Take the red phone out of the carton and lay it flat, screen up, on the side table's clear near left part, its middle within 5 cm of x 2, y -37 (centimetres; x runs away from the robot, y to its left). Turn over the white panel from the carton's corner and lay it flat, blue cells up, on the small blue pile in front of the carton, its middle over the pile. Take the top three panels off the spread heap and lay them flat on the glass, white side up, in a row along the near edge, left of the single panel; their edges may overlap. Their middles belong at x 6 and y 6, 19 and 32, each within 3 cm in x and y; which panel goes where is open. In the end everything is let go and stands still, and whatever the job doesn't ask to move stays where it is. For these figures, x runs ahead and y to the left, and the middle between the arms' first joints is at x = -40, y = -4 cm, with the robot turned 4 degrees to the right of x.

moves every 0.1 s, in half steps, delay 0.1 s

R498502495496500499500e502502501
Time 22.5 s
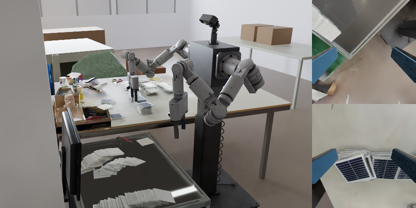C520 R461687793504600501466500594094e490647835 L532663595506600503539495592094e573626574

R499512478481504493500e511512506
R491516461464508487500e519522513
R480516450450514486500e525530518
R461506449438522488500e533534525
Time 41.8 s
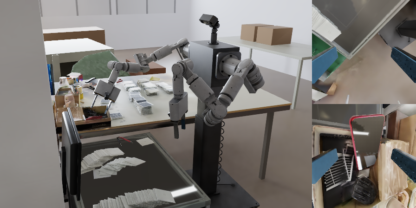C520 R405685724460582460420447472094e481629808 L532663595506600503539495592094e573626574

R469542469e506482449
R477544477501500503500e506482453
R485538484e506484462
R491530490502498501500e505486470
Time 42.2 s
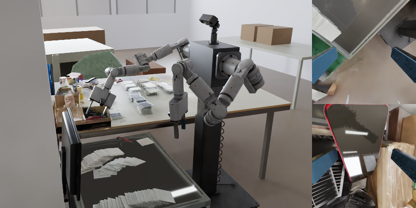C520 R398694718459582460421446471094e482626797 L532663595506600503539495592094e573626574

R496518494e504490478
R499506496e501498492
hold
hold
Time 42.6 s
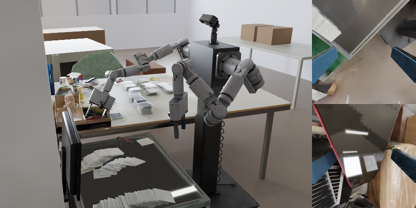C520 R397697717459582460421446470094e482624794 L532663595506600503539495592094e573626574

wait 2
R498502499
R498504499
R499504497
R497504497
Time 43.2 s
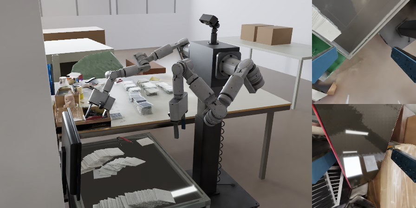C520 R397698717459582460421446470094e483624793 L532663595506600503539495592094e573626574

R497504497
R499504497
R499506497
R499506497
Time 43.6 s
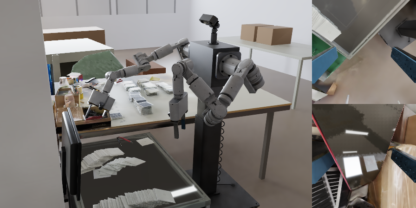C520 R397698717459582460421446470094e483623791 L532663595506600503539495592094e573626574

R499504497498500499500
R499504497
R499504497
R499504497
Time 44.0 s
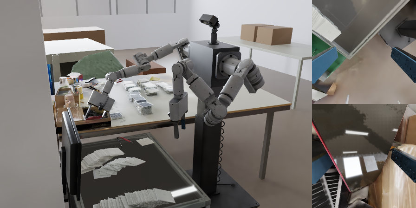C520 R396699716459582459421446471094e483622790 L532663595506600503539495592094e573626574

R499504497498498499500
R499504497
hold
hold
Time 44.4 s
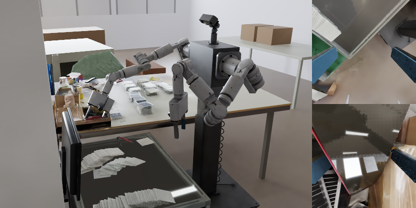C520 R396700716460582458421446470094e483621789 L532663595506600503539495592094e573626574

hold
hold
R500500500500500500493
R500500500500500500493
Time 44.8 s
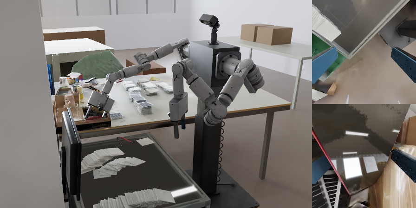C520 R396700716460582458421446470093e483621788 L532663595506600503539495592094e573626574

R500500500500500500487
R500500500500500500487
R500500500500500500487
R500500500500500500487
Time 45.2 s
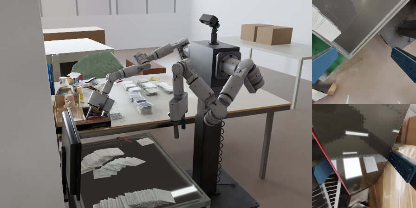C520 R396700716460581458421446470077e483621788 L532663595506600503539495592094e573626574

R500500500500500500487
R500500500500500500493
R500500500500500500493
R505490504500500500493
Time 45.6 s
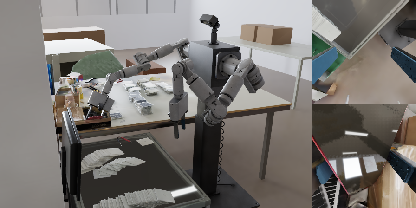C520 R396700716460581458421446471075e483621789 L532663595506600503539495592094e573626574

R510480508
R509482510
R507482509
R508476507
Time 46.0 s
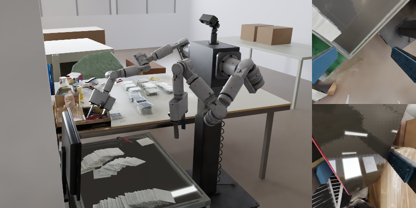C520 R399696716461582458421446470075e482625794 L532663595506600503539495592094e573626574

R508474507
R507474505
R506476507
R507474505
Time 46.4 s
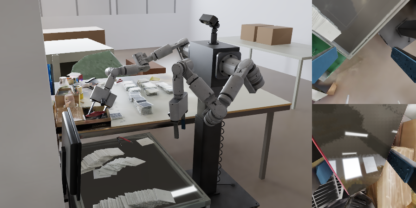C520 R401691717461582458421446470075e481626799 L532663595506600503539495592094e573626574

R507472505
R507472505
R507472505
R503482503
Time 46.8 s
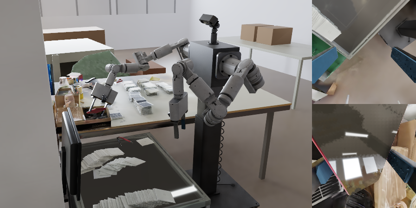C520 R402686718461582458421446470075e480625802 L532663595506600503539495592094e573626574

R499494502
hold
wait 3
R506500500503500499490e501498498
R526500503506498496490e500500500
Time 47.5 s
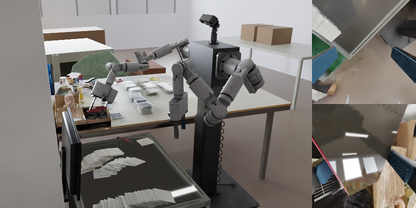C520 R403685719461582458421447470075e480625803 L532663595506600503539495592094e573626574

R550500510510496491490e500502506
R570502519515496488490e499502508
R583504530521498489490e498502510
R588504545526500488490e499502508
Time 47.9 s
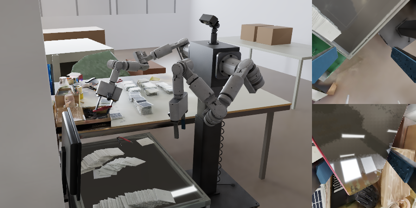C520 R415684721467588465418455464075e480625804 L532663595506600503539495592094e573626574

R586500557528500489490e498502510
R581498564528502493490e498502510
R571496567527504495490e500502511
R558494564524506498490e499502508
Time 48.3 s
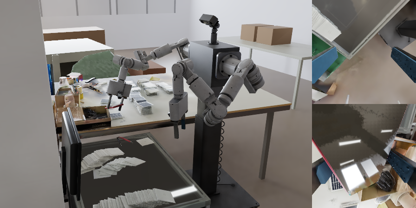C520 R433684733473595484415469458075e480626807 L532663595506600503539495592094e573626574

R542494549519506501490e500502506
R523496530511502500490e501502504
R509498512e499500502
R501500503
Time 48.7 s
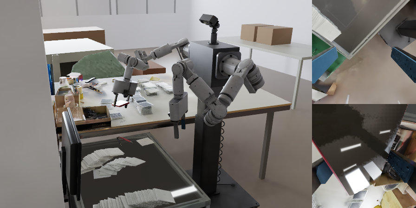C520 R440683742473596495414474457075e480626808 L532663595506600503539495592094e573626574

hold
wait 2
R542564537520502492490e511524493
R624662609557506478490e535568479
R641666626564506477490e543578475
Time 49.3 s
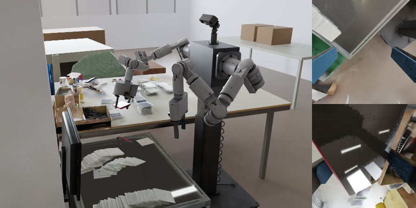C520 R446693750477597508412483457075e481629807 L532663595506600503539495592094e573626574

R575578564532500488490e524540487
R515514512
hold
hold
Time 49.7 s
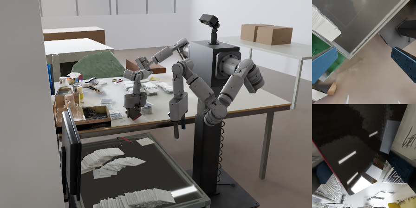C520 R461709761486595529411500455075e486637804 L532663595506600503539495592094e573626574

hold
R500502500
R500504500
R500504500
R500506500
R500506500
R500504500
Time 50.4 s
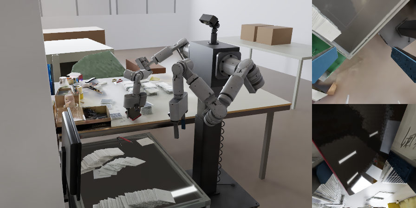C520 R461710761485595528410499455075e486637804 L532663595506600503539495592094e573626574

R500504500
R500506500
R500504500
hold
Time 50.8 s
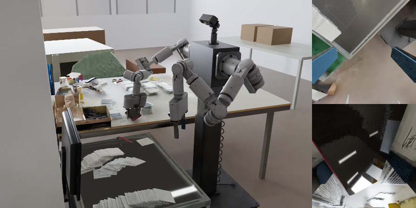C520 R460710761485595528410499456075e486638804 L532663595506600503539495592094e573626574

hold
hold
R500500500500500500515
R500500500500502500515
R500500500500500500509
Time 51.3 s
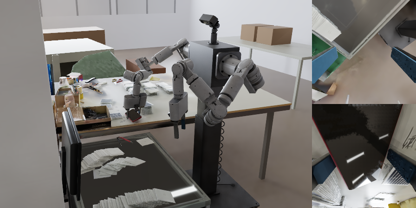C520 R460711761485595528410499456084e486638804 L532663595506600503539495592094e573626574

hold
hold
hold
R497488501
R497476503
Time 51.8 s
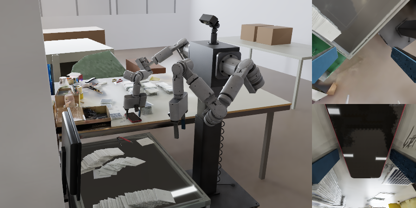C520 R460710761485595529410499456089e486638804 L532663595506600503539495592094e573626574

R497472503
R495472502
R497482503
R497482503
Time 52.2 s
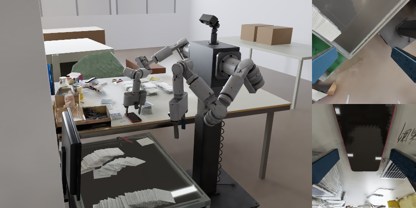C520 R460705761485595529410499456089e485636805 L532663595506600503539495592094e573626574

R497474503
R495470502
R494472504
R497482503
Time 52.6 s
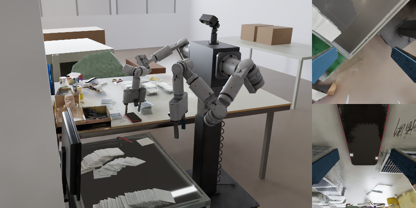C520 R459700762485595529410499456089e484633805 L532663595506600503539495592094e573626574

R499492502
hold
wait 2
L494504504500496500500e497502503
L480514514502486501500e492506510
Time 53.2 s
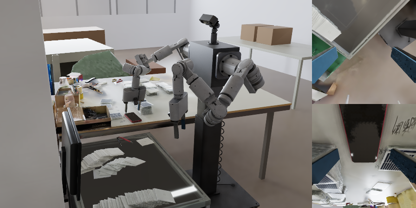C520 R459699762485595529410499456089e483632805 L532663595506600503539495592094e573626574

L460530528504476499500e485512518
L442546541506464500500e477516528
L428558550506454502500e474522535
L418572555504448501500e469524544
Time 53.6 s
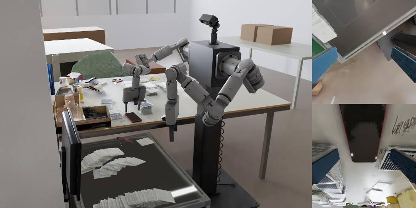C520 R459699762485595529410499456089e483632805 L523670601505600507516492598094e570629579

L412582559502442501500e466526553
L410590559499440502500e463526559
L411596557495440502500e464526563
L414598554492440504500e467524567
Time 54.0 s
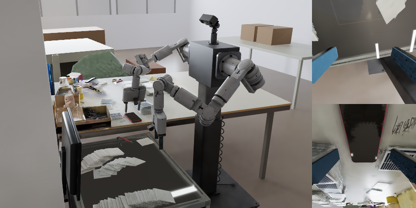C520 R459699762485595529410499456089e483632805 L504688613500600509472492596094e563634589

L419594551492444505500e469522567
L428588546493450508500e474520565
L435580542491458512500e479518563
L445570539490464511500e483514558
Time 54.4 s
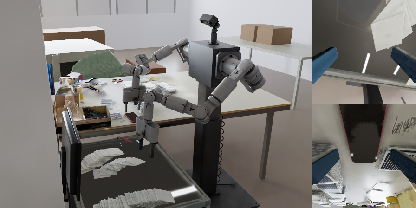C520 R459699762485595529410499456089e483632805 L487708622492600502436494576094e557639603

L453558534492470510500e484510554
L463544527494476511500e489508543
L473530520495484509500e493506530
L484518513496492505500e495502519
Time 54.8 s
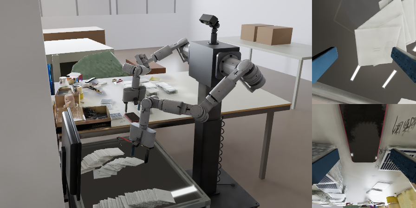C520 R459699762485595529410499456089e483632805 L478719629485599494421492561094e554641613

L493506506e499502508
hold
hold
hold
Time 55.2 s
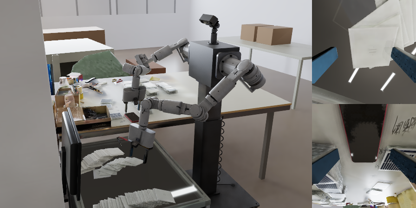C520 R459699762485595529410499456089e483632805 L476720630484598492420492560094e554641615

hold
L499504502
L497506503
L496506505
L496506505502498501500
L496506505
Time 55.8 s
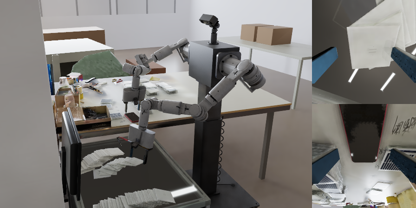C520 R459699762485595529410499456089e483632805 L476722631484598492420492559094e553641616

L497504503
L497504503
L497504503
L499502504
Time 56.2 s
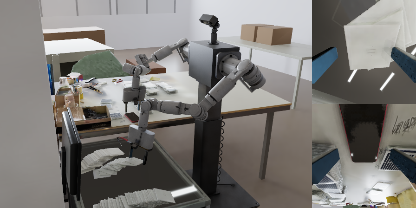C520 R459699762485595529410499456089e483632805 L476723631484599493419492559094e553641617

L499502504
L497504503
L497504503500498500500
L497502503
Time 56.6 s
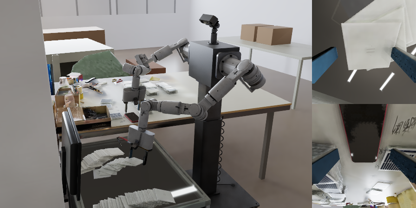C520 R459699762485595529410499456089e483632805 L476724632485599493419492558094e553641618

L497502503
L497504503
L499504504
L499502502
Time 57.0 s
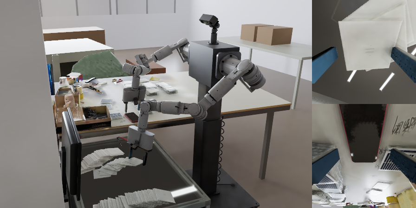C520 R459699762485595529410499456089e483632805 L475725633485599493419492558094e552641619

hold
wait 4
L495502502
L492502504
L492500504
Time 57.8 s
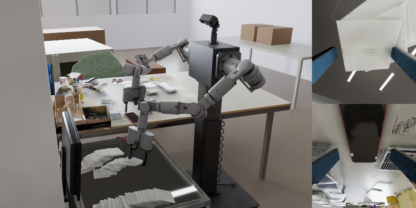C520 R459699762485595529410499456089e483632805 L475726633485599492419492558094e552640620

L495500502
L497500503
L497500503502498501500
L497502503
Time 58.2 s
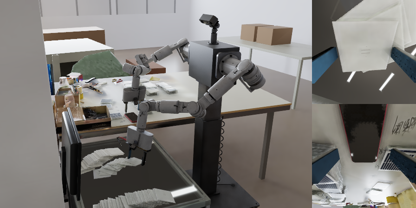C520 R459699762485595529410499456089e483632805 L474726633485599492419492558094e551639621

L496502501
L496502501
L497502503
L497504503
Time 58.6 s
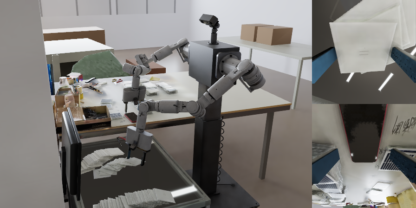C520 R459699762485595529410499456089e483632805 L473726634484599493418491557094e550639622

L497504503
L497502501
L497502501498500499500
L498502499497500497500
